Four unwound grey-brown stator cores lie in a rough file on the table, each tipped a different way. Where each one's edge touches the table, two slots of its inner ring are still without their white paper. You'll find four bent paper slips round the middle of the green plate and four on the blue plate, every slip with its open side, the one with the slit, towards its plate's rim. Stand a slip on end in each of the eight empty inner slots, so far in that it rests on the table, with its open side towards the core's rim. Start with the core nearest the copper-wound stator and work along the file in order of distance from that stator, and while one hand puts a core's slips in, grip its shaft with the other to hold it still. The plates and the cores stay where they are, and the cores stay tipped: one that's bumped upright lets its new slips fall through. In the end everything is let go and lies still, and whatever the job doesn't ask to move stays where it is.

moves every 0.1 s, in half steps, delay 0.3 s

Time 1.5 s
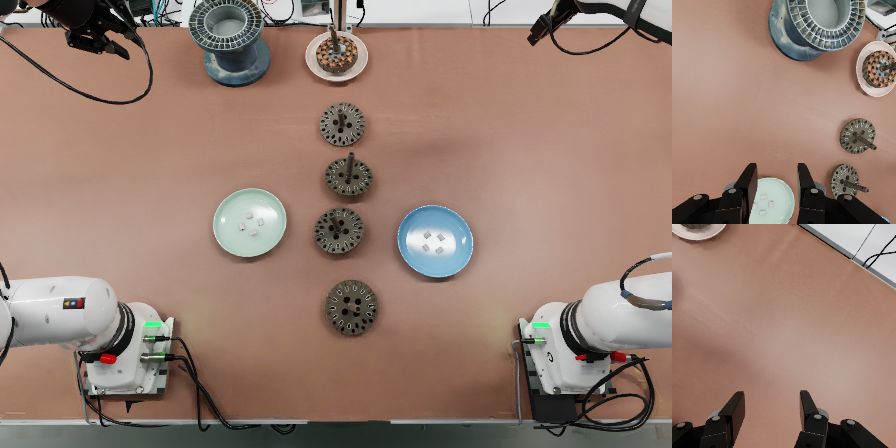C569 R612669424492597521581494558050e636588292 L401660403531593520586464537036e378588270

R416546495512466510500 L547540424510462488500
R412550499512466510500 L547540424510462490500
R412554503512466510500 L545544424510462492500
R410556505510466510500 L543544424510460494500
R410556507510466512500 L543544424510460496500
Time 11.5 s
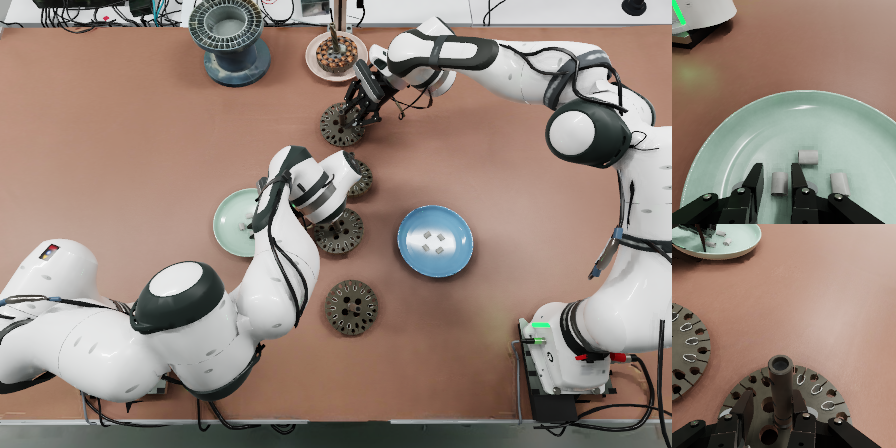C569 R508745420434571476451484586035e615644350 L445756339426563476470501595026e454647265

R484512518 L502502500
R490502518
R498492516
R502486512
R504488504
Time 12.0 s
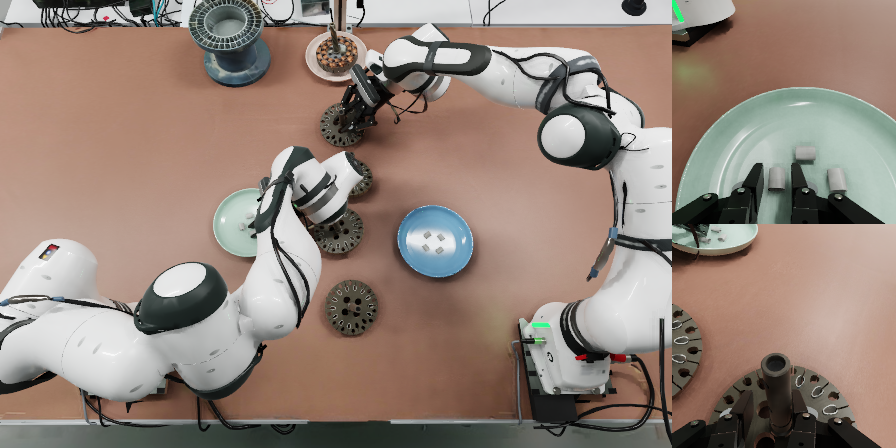C569 R505749420433571476452484586035e613648351 L446756340426563477470500595026e455648265

R506492498
R506496492
R506498490
R506498490
R506498490
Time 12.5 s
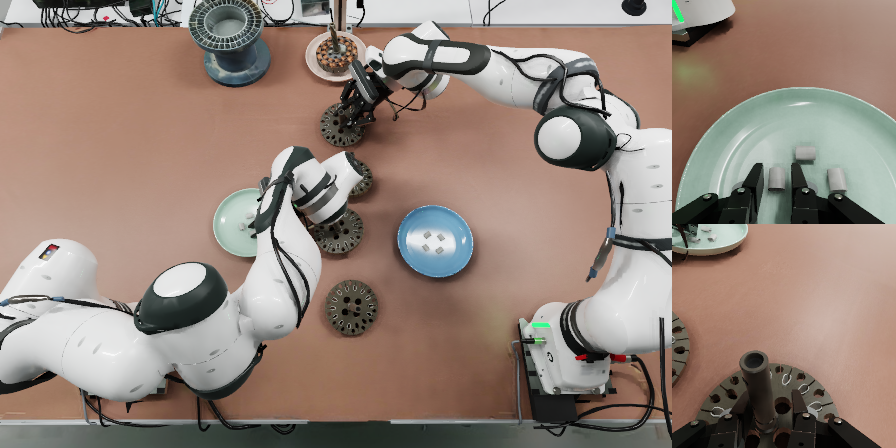C569 R504748423432570478454483587035e613649351 L446756340426563477470500595026e455648265

R506498490
R506498492
R506498494
R506496494
R506498496
R504498498
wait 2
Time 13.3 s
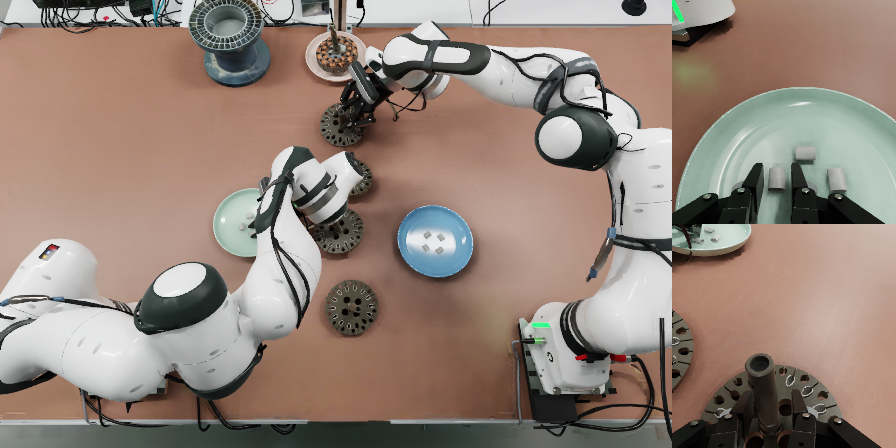C569 R505748422433571477453483587035e613649351 L446756340426563477470500595026e455648265

hold
hold
R500500502498500500464 L502502500500500500475
R500500502498500500464 L502502500500500500475
R498500502500500500466 L502502500500500500476
